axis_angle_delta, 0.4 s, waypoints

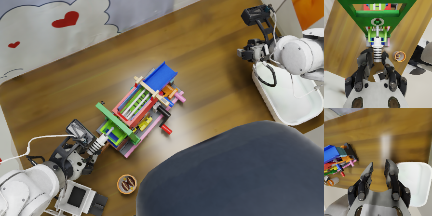R 406 -347 180, 52 16 -84, -5 -97 -22, 33. L 321 170 184, 26 -57 -78, -91 -42 1, 23. Camera 179 25 1030, 20 -9 -98, -42 -91 0

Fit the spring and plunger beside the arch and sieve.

right position: 0.0 0.0 0.0; rotation: 0.37 -0.67 0.65 0.1
left position: 0.4 -1.0 0.2; rotation: -0.60 -0.80 -0.09 0.7; gripper: 0.0
